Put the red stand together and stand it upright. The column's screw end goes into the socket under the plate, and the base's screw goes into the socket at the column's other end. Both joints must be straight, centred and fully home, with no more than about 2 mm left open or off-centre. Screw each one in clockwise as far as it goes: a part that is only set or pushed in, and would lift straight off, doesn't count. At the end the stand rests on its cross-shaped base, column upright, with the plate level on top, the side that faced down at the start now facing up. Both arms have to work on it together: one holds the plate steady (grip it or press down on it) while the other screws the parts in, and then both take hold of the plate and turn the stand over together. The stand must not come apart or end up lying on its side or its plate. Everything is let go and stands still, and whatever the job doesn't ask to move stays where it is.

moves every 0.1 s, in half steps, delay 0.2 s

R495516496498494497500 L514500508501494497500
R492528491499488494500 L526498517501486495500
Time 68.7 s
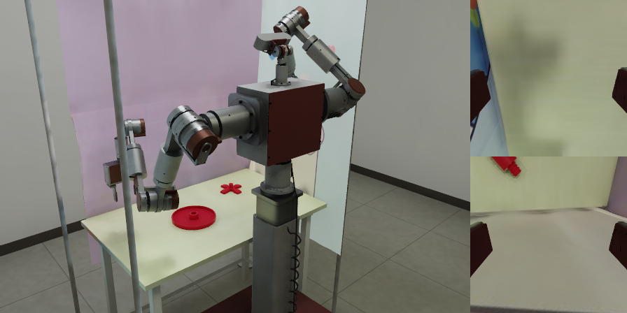C519 R567656769482595525438469572084e556518712 L390684648498600503577500564084e425663597

R485558481496478489500e502516547 L552496534502474487500
R477584476493468483500e496532565 L575494549502462483500
R476596470491464484500 L586492557503458482500
R475600468488462484500 L589492557502458480500
R475600468488462484500 L590494559499458478500e556492549
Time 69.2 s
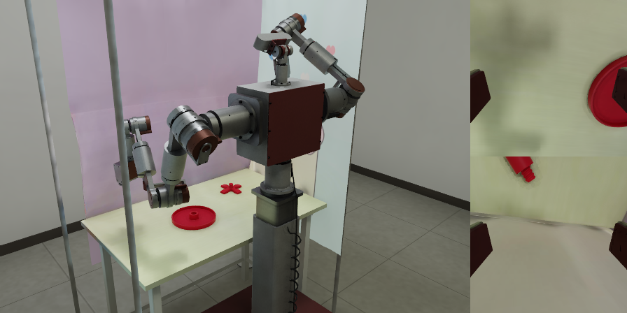C519 R562674764488598516419481555084e553526721 L406683659508599507555489583084e436663607

R475600468489460485500e474574547 L590494559499458478500e551492540
R476598470488462486500e481572548 L585492555498462480500
R475592473489464488500 L584492553497462479500
R483566478491472492500 L561494538497474483500e529494518
R489542485494482494500e493534516 L539496524497486490500e497500499
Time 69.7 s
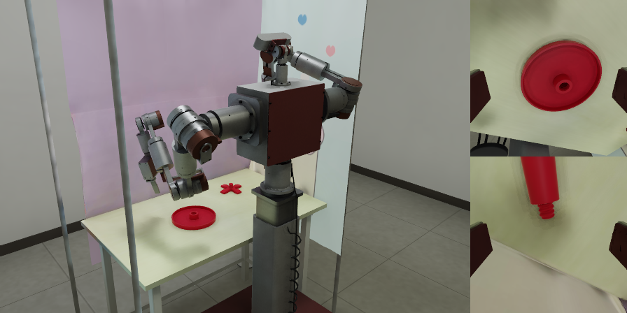C519 R554701756498600503403497524084e544545729 L429682674525596513515483597084e451661618

R495518496499492498500e506510518 L515498510498494497500
L504498502
hold
hold
hold
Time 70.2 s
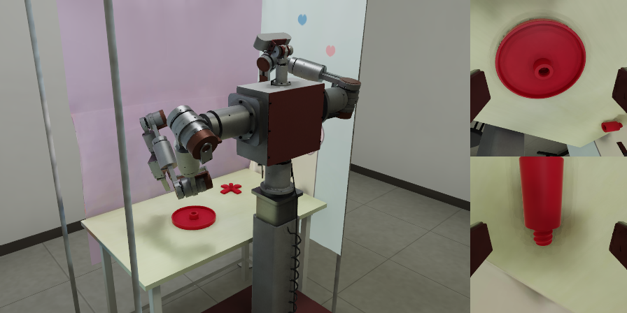C519 R553707754500600499401500516084e541554731 L433682677528595514507484598084e454660620

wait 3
R504514495500500500482 L512492509498494497500
R506526490500500500482 L526486517497490490500
R508548486500502500493 L553472536496482481500e512482525
R510568485e519550561 L575460554494474473500e500480523
R507564489e519550556 L580456558495474471500
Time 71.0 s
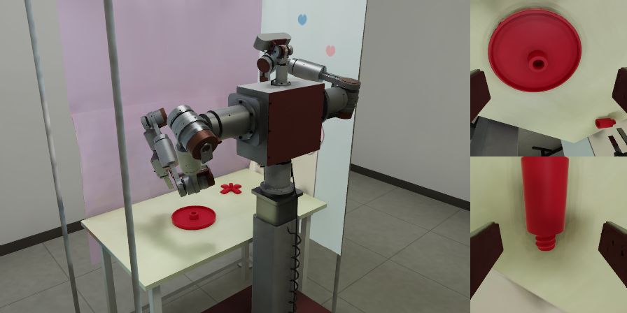C519 R554712753500600500401500516067e542557734 L440678681535593515496486599084e456658623

R502554496 L579456556492474470500
R502536499 L556468541494482478500e483490507
R503522498 L533480525497490488500e485494502
R502510499500500500460 L515492510497496495500
R499502498500500500460 L504498502
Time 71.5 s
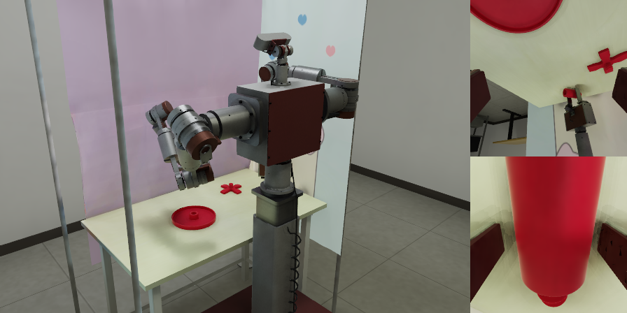C519 R555724751500600500401500517067e544567743 L457669694552584518473496596084e455655627

R500500500500500500460
R500500500500500500460
R500500500500500500460
R500500500500500500460
R500484500
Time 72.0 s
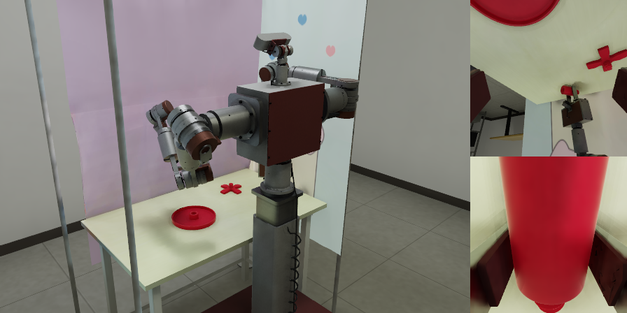C519 R555725751500600500401500517043e545566743 L457669694552584518473497596084e454654627

R500466500
R498436501 Le468506484
R498412501 Le456508479
R498428504
R498452504e509454488
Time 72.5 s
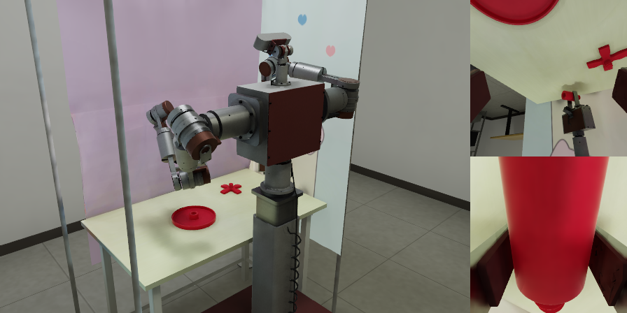C519 R555712751499600500402499518043e544559740 L457669694552584517474497596084e451655626

R498478501e510476501 Le465504483
R498496501 Le464504482
hold
hold
hold
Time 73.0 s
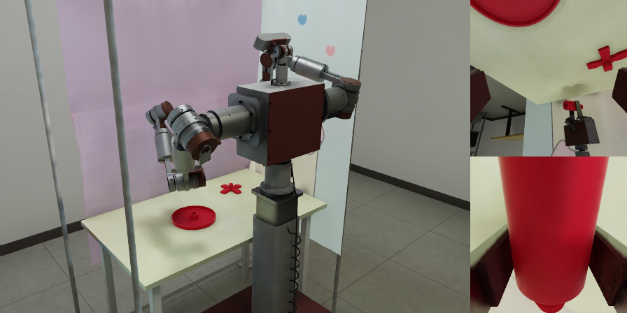C519 R555706751499600500402499517043e545550736 L457669694552584517473497596084e447655624

hold
hold
R491502496498502501490e494504494
R468510489493510504490e491512492
R438518476485520511490e487520494
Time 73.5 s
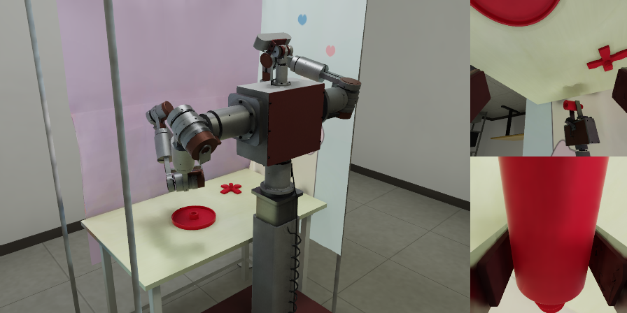C519 R554706751499600499402499518043e544551736 L458669694552584517474497596084e446655624

R411522462479528516490e484530493
R385522449473534518490e481536490
R363516436465536520490e479544487
R348506421459536521490e478548485
R340494410452536521490e478552483
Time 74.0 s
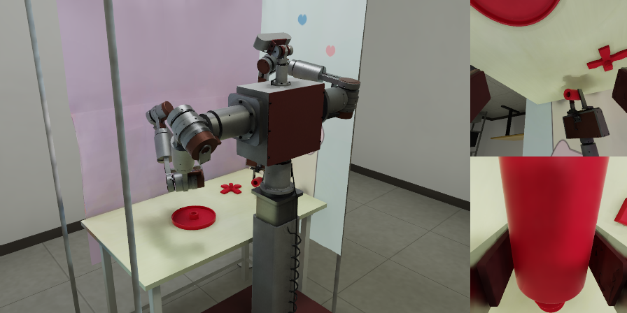C519 R527711740481596480412492546043e540559733 L458669694552584517474497596084e446655624

R339476401448532521490e477554481
R347460395447526519490e481550479
R360446394445520516490e483548478
R381436398447512512490e485546478
R406434409453506511490e487538482
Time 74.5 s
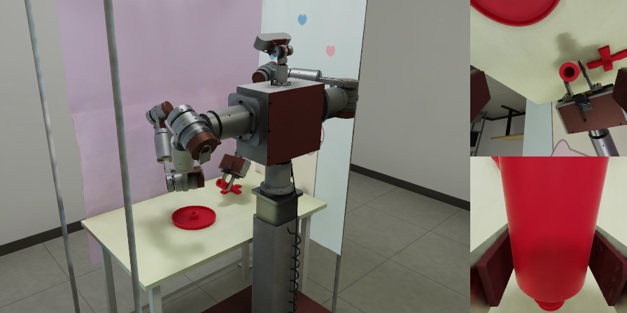C519 R484702713455571446430509571043e535572728 L458669694552584517474497596084e446655624

R428438424459504510490e491532484
R451452443469502506490e493524488
R474472467483500503490e496512493
R493490488e498502497
hold
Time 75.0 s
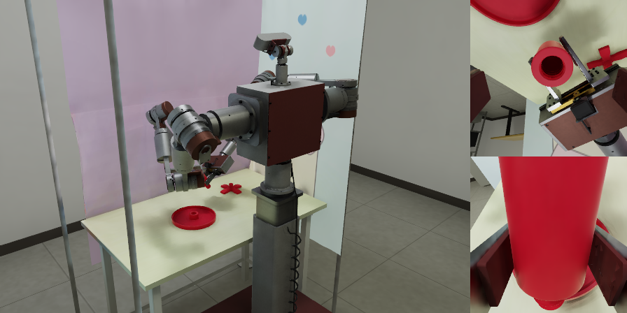C519 R467688695449547428431528567043e533580725 L458669694552584517474497596084e446656624

hold
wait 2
L510514501500500500495
L519528505500500500495
L529544506499500498493e486520471
L536556509499502498493e477522465
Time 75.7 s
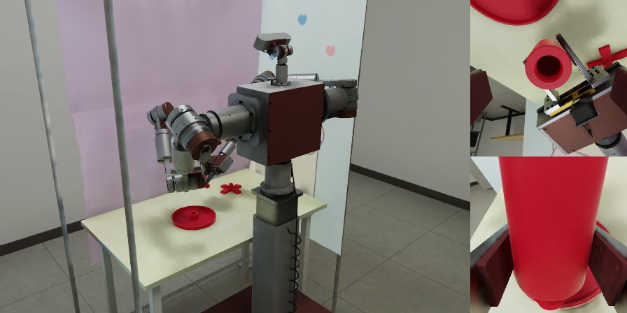C519 R466688695448547428431528567043e533580724 L459671694552584517473497596080e446657622

L523544503498502501493
L513522502498500501493
L505508501500500500493e480502489
L502502499500500500493e475500489
L497502499500500500493
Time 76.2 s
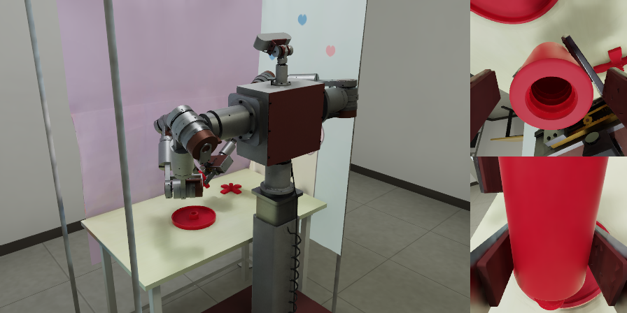C519 R466688695448547428431528567043e533580724 L466680696553583516474497597068e444660618

L500500500500500500493
L500500500500500500493
L500500500500500500493
L500500500500500500493
L500500500500500500493
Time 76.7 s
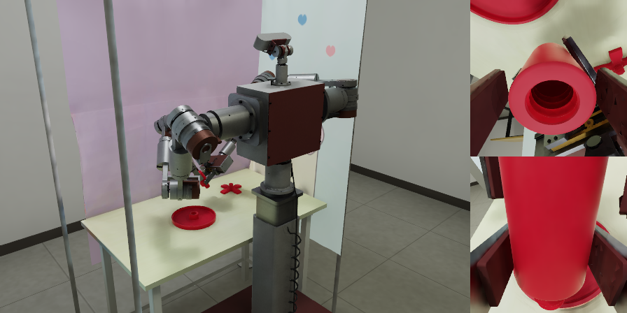C519 R466688695448546428431528567043e533580724 L465680696553583516474497597055e442660617

L500500500500500500493
L500500500500500500493
L500500500500500500493
L500500500500500500493
L500500500500500500493
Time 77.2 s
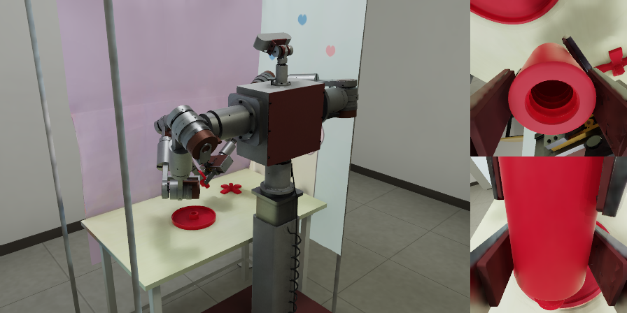C519 R466688695448546428431528567043e533580724 L465680696553583516474497597043e442660617

L500500500500500500493
L500500500500500500495
L500500500500500500495
L500500500500500500506
hold
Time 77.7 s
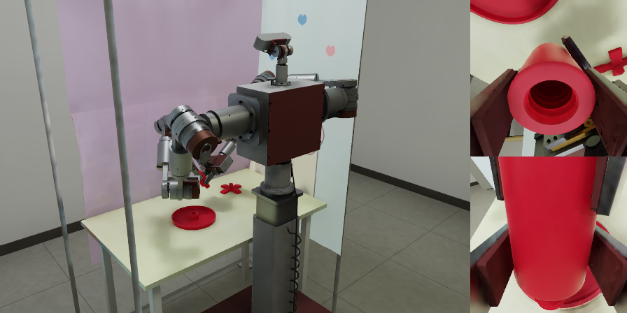C519 R466688695448546428431528567043e533580724 L465680696553583517474497597041e442660617

hold
hold
R500500500500500500520
R500500500500500500520
R507498508500500500513 Le468496489
R514496517e517490541 Le460494486
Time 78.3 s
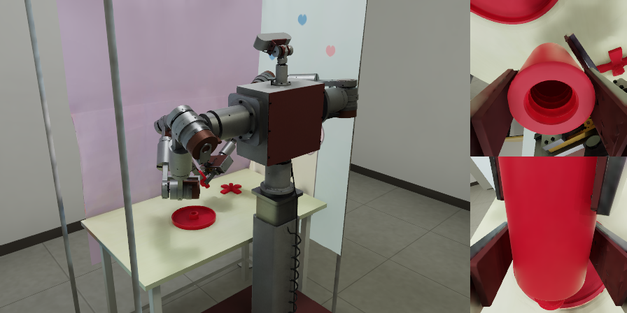C519 R466688695448546428431528567062e533580726 L465680696553583517474497597041e441660616

R527496531e525486555
R538494545
R528514525505506501500 L497506490498498508500e464494486
R517536502510512506500 L491514480495498515500e457494481
R502564467516518507500e511516524 L478528457488496530500
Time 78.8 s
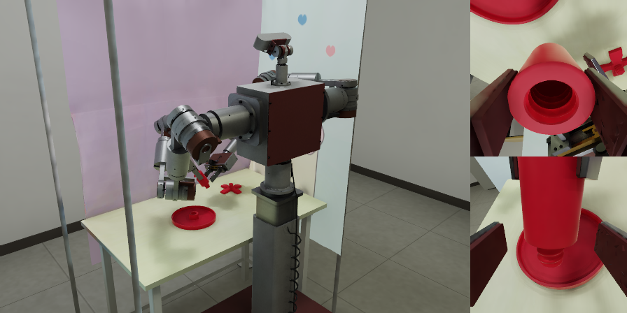C519 R473688702447547430432526569062e537580733 L465681695550585516473497596041e437659615

R487586441521522509500e509538523 L469538439484494544500
R484594436521524509500 L472546435483494547500
R484596436521524509500 L477550437482492549500
R491584452515518505482 L494546457485496539500
R496574465507514500482e516582512 L507542475490498527500
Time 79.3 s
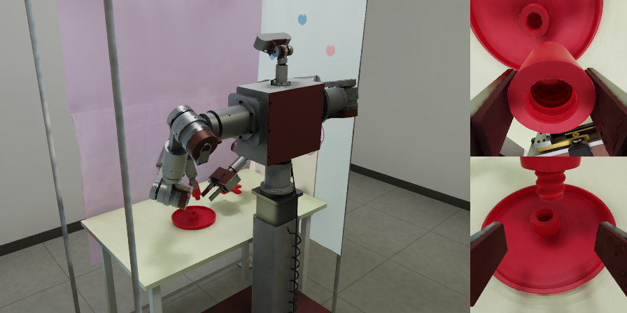C519 R470710689430553452445503584062e538589736 L458690681513599505467499595041e434660612

R503552485504506500494e525564527 L504530486495498515500
R513534502 L504520495
R508518507 L503514498
R506510503 L501510497e509508495
R504504502e513512518 L501506497e509506495
